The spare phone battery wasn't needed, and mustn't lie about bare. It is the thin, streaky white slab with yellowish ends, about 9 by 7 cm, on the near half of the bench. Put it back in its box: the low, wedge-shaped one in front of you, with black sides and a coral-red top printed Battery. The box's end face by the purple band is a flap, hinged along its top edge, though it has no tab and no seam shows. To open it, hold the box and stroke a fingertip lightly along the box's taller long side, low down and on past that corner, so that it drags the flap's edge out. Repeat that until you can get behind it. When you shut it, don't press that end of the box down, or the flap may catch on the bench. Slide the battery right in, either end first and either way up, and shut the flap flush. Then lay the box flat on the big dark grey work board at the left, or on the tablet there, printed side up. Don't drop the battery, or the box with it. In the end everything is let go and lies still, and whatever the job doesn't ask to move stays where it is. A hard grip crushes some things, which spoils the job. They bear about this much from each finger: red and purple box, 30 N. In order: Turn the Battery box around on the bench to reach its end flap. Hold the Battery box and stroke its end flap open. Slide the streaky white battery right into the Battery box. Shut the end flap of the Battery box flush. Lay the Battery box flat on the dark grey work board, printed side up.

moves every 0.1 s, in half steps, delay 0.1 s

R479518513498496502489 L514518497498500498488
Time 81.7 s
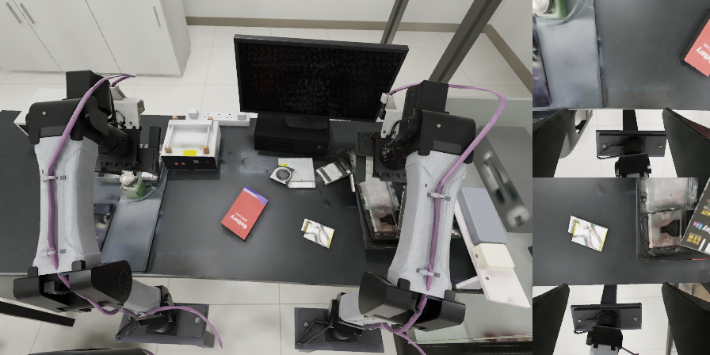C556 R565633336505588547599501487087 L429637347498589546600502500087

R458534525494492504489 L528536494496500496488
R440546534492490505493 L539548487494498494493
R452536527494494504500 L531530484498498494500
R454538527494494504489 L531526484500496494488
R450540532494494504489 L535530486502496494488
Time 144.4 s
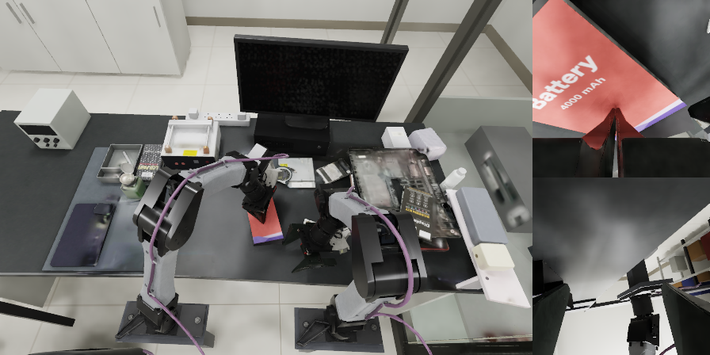C556 R518698315462588473521480404086 L504705345537593495581465453000

R468456504508502528500 L485546493493502511500
R480474499503500518500 L485546493493502511500
R488488497499498510500 L486546495493502511500
R494492496498498506500 L486546495493500511500
R496494496 L486546495495502512500
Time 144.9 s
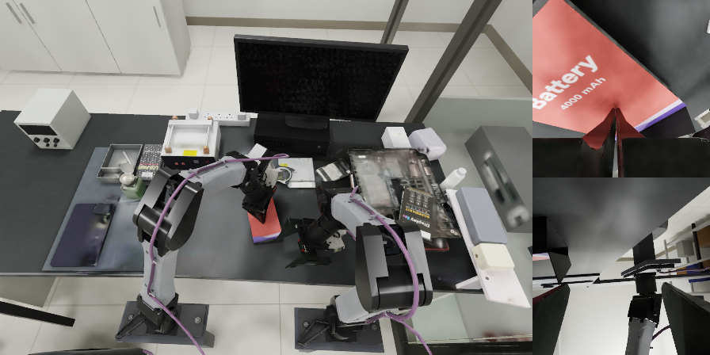C556 R515692316451584478521487403086 L504705345537593495581465453000

R496494496 L486546495495502512500
R496494498 L485546493493502511500
R496494498 L485546493493500511500
R496494498 L486544495495502510500
R496494498 L485546493493502511500
R496494498 L485546493493502511500
R496496500 L486546495493502511500
R496496502 L486544495493502511500
R498498502 L486544495495500510500
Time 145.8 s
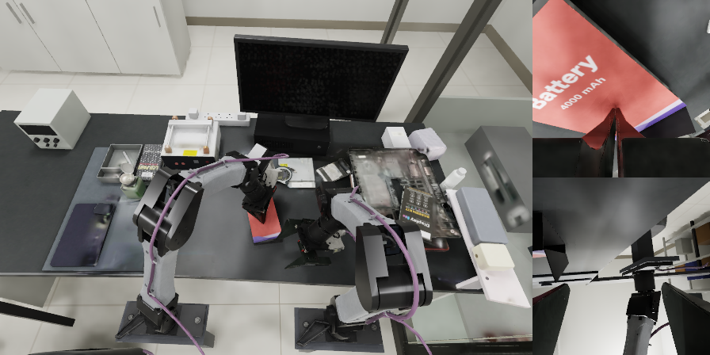C556 R514691316450583477522486403086 L504705345537593495581465453000

L486546495495500510500
L485546493493502513500
R510490499509492489500 L488526495493502511500
R522482494516484477500 L490506499493500511500
R532476500526476468500 L492490505495500510500
R539476511532472466500 L499474516498500506500
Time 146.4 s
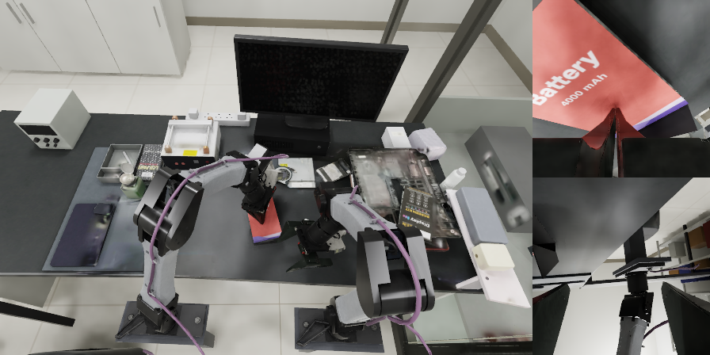C556 R515689313455586476526487404086 L503705344534594493582466454000

R541486515530468468500 L504466534500500498500
R541492515526462472500 L503468544500500494500
R538498521525456480500 L498482556497498488500
R536500526525452486500 L495496567493496484500
R534504526521448491500 L489504573491496481500
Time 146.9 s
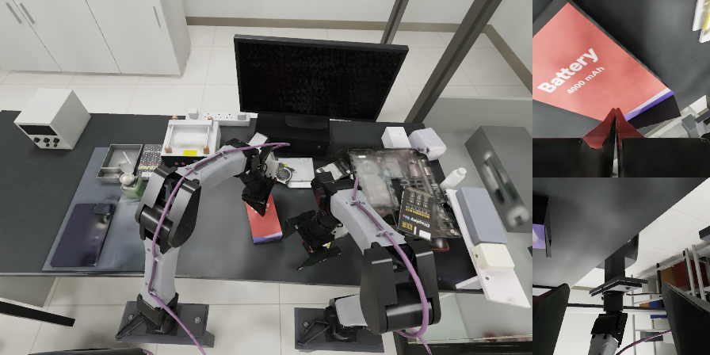C556 R520686314471594482545497411086 L503698350536593493582465454000

R532506524517446491500 L491506575489496479500
R532506526518446493500 L495504567491498479500
R532506528518446495500 L496504562492498478500
R532506528518446495500 L499506546493500482500
R534506528518446495500 L500510534495500486500
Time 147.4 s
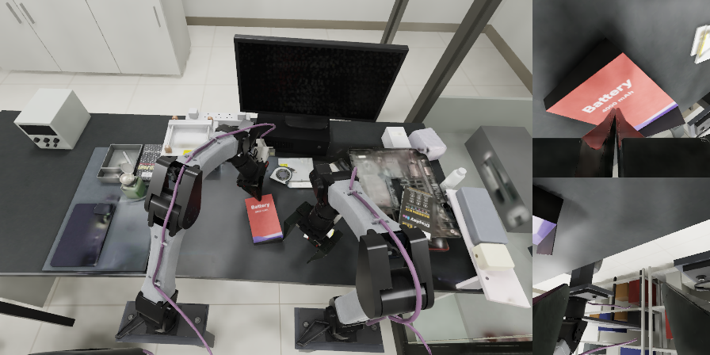C556 R524687316478596483574505433086 L501698363547588490579453460000

R534504528520446493500 L501514520495502490500
R534504530520444493500 L501516512495502492500
R534504532520446493500 L501514512498502494500
R532506532518444495500 L499512510
R532506532518444495500 L497512510
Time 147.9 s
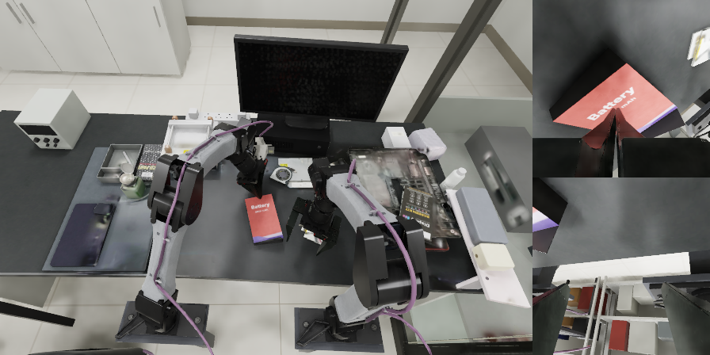C556 R529688319484598486592510462086 L502698364549586488577450460000

R530506532520444495500 L497512510
R530504532520444493500 L497512510
R530504534520446493500 L497512510
R529504536520446493500 L497512510
R529504536520444493500 L497508508
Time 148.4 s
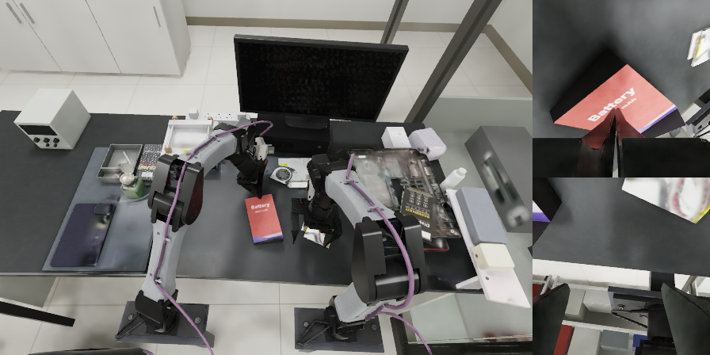C556 R534689321488599490599512495086 L501700365550586488577450460000

R529504536520444495500 L498502506
R529504536520444495500 L500498504
R529502536520444493500 L502498504
R528502534520444493500
R528502534522446492500
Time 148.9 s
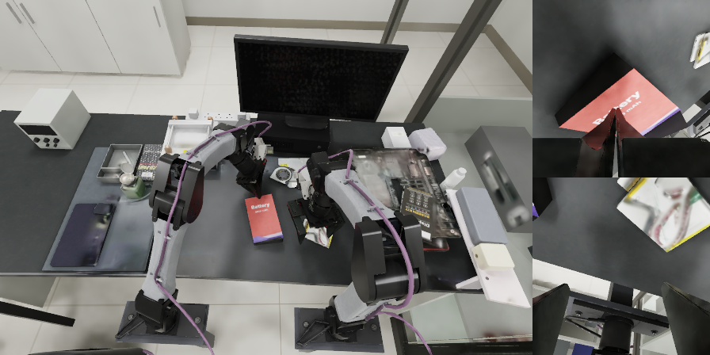C556 R539690325490599497595510529086 L501700365550585488577449461000

R528500534522446494500
R530502528520446493500
R530502524520446493500
R533510520518446493500
R537516517518446493500
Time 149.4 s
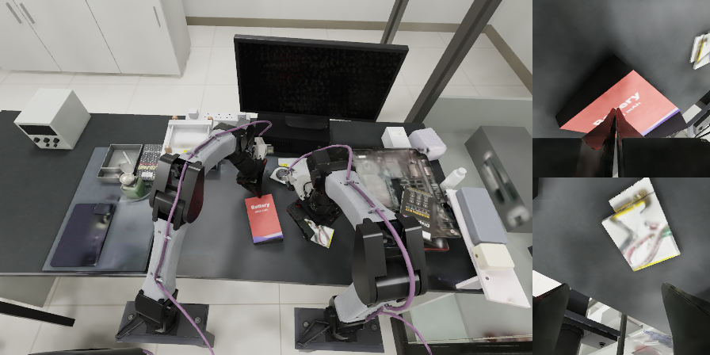C556 R543692331490599506579504561086 L501700366551585488576449460000

R539526515516448493500
R541528513514454493500
R537526509512462493500
R533522508510470493500
R526518506510476495500
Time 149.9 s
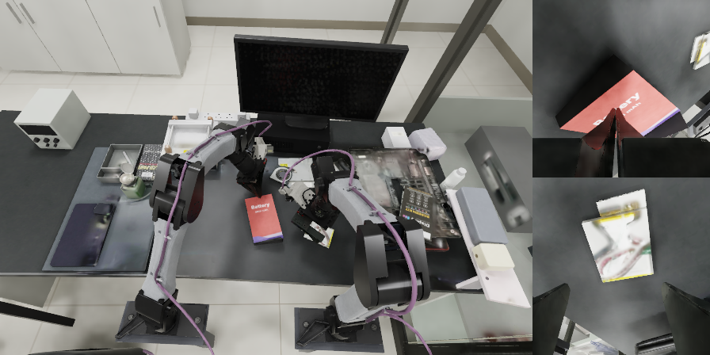C556 R548698334490599511559498581086 L501700366551585488576449460000

R524516506508480495500
R524514504506484496500
R522512504506486496500
R522514504506488498500
R520514503506490498500
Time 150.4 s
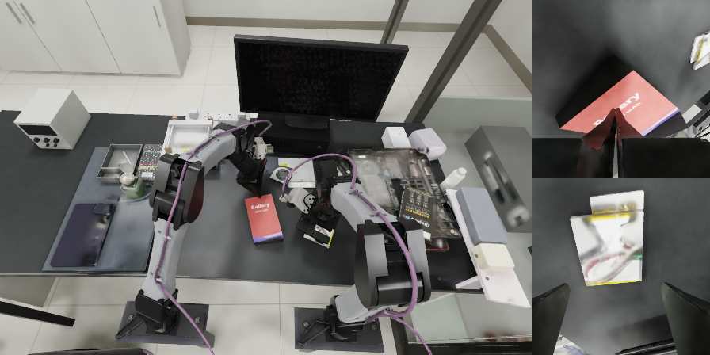C556 R550700336489599513549494587086 L501700366551585488576449460000

R516510499504494498500
R512504497
R510502499
R510500499
R510500499
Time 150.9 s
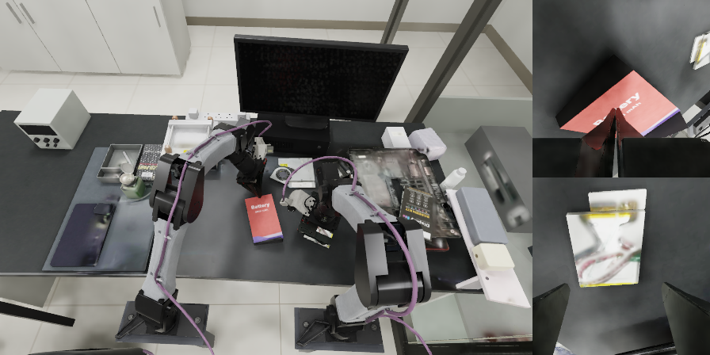C556 R552702336489599513545493589086 L501700366551585488576449460000

R510500499
R510500499
R510500499
R508500499
R506500500
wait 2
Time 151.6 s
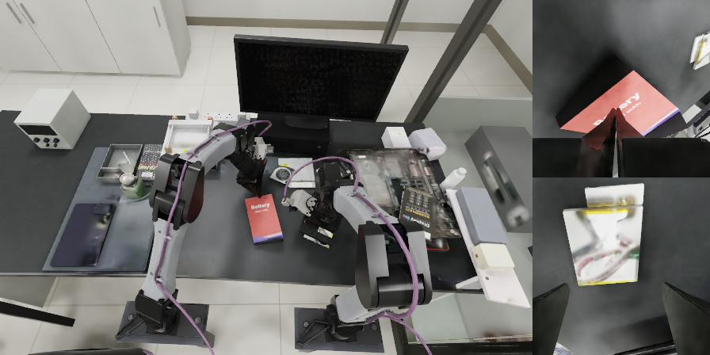C556 R552702336489598514546492589086 L501700366551585488576449460000

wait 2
R506504500498502500500
R508508497496504500500
R508510497
R504514496494500498500
R499520492490500499500
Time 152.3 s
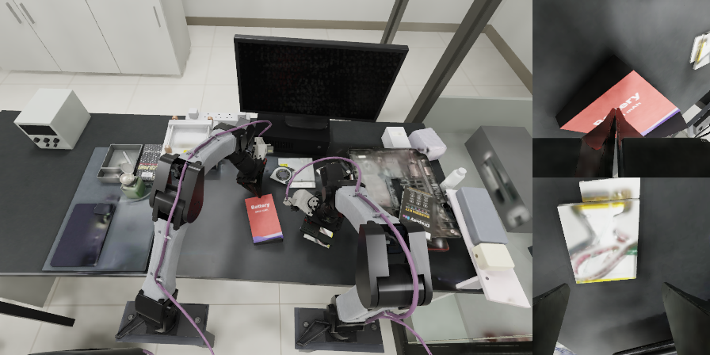C556 R554702336490598515547492588086 L501700366551585488576449460000

R499524490488500499500
R499526488488500499500
R499526488488500499500
R499526488488500499500
R499528488486500499500
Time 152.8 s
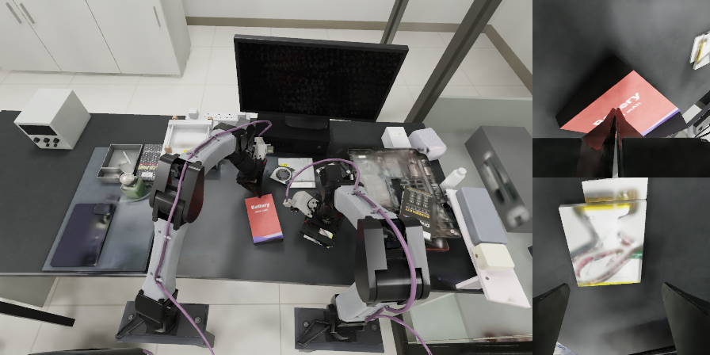C556 R554704335490599510547496588086 L501700366551585488576449460000

R499526488486500499500
R499526488488500499500
R499524488488500499500
R499524488488500499500
R499526488488500499500
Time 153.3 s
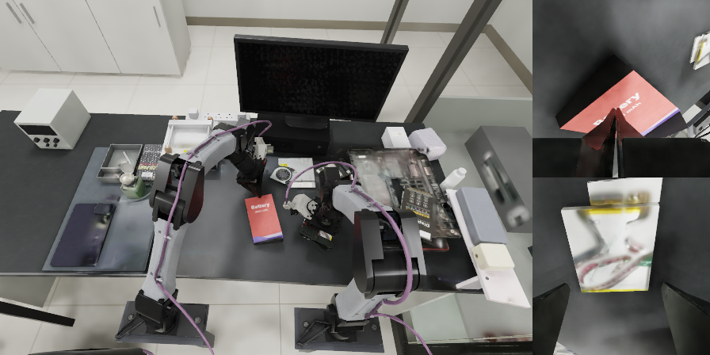C556 R554707333490599506547500588086 L501700366551585488576449460000

R499526488488500499500
R499528486486500499500
R500500500500500500500
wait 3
R500502498500500500484
R500502498500500500484
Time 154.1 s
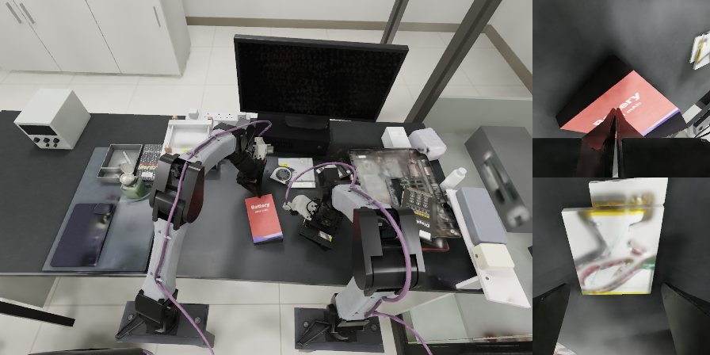C556 R554708333490599505547500588083 L501700366551585488576449460000

R500502498498500500491
hold
hold
hold
R500500498498500500484
R500500498498500500484
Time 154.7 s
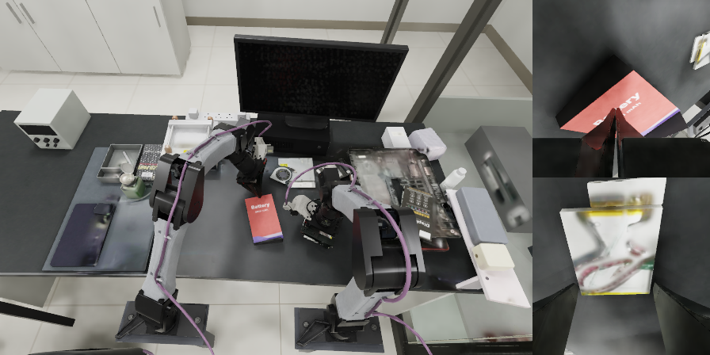C556 R554708333490599505547500588068 L501700366551585488576449460000

R498500500500500500490
R498500500500500500490
R500500500498500500490
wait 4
R496482496 L496510500496498502500
R493466490500502500490 L492520499494498502500
R478460475504516502490 L488528499492498505500
R464460468510528501490 L488530495492498505500
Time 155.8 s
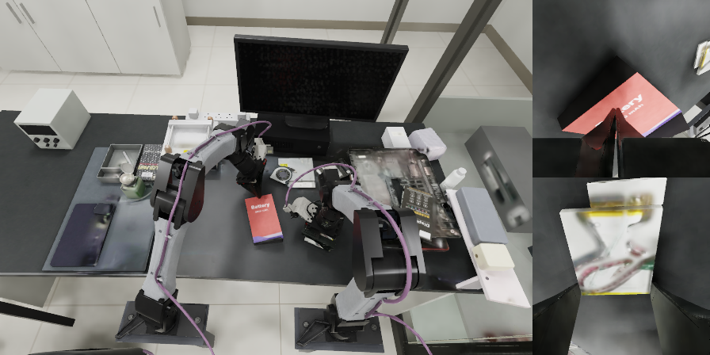C556 R554706330491600501548503588065 L501702366550585487577449462000

R452472447508540503490 L488526495494498506500
R449490423502546504490 L490524495496500506500
R461498435498542502490 L489522493496500506500
R460496437500544502490 L487526493497500508500
R457496433500548500490 L485534489495500510500
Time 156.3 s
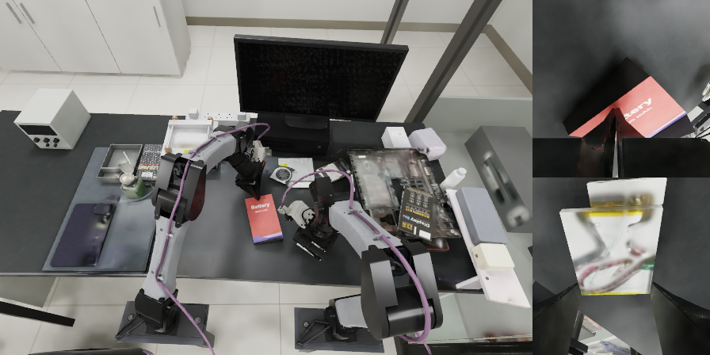C556 R545702319490599508565500576065 L500704366550586485578449463000

R464496440500542500490 L483534489495500510500
R462498442500546500490 L481540487493502513500
R457500435500550500490 L479548487493502515500
R466502446500542500490 L479548487493502515500
R461502453502546500490 L479546487493502515500
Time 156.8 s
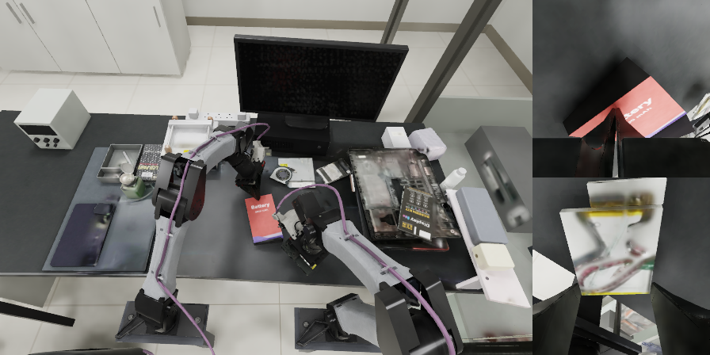C556 R537701308491599512579500561065 L500704366550585485577448464000

R453504455500550500490 L479548487493502515500
R437508458500552500490 L479548487495502514500
R432510469502556500490 L479546487495502514500
R455510483502546498490 L479548485495502516500
R457510491502544498490 L479546485495502516500
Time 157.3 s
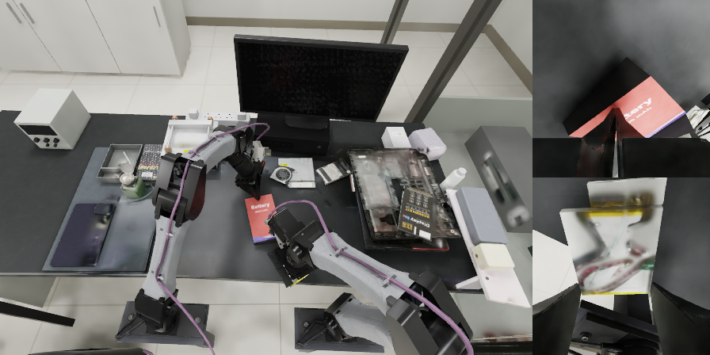C556 R524702298494599512592500540065 L500704366550585484577448464000

R456506497504538498490 L479546485495502516500
R448504500506534500490 L479548485495502516500
R459498509508526501490 L479546485495502516500
R461496517508524501490 L479546485495502516500
R465498518508520501490 L479548485495502516500
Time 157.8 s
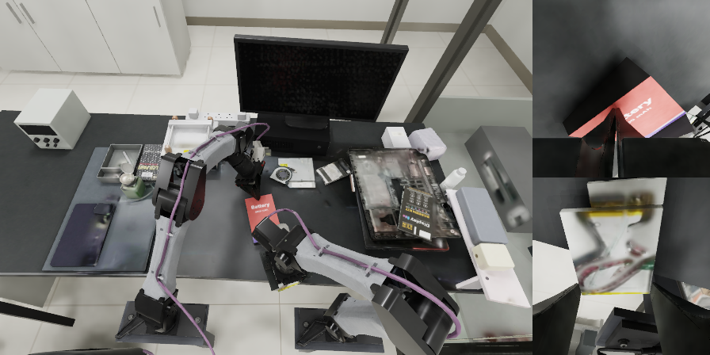C556 R518704296499599511597498524065 L500704366550585484577448464000

R463500519508516501490 L479546485495502516500
R467498518508514501490 L479546485495502516500
R473498520508510501490 L479548485495502516500
R478498524508506503490 L479548485495502516500
R480500527508504501490 L479548485495502516500
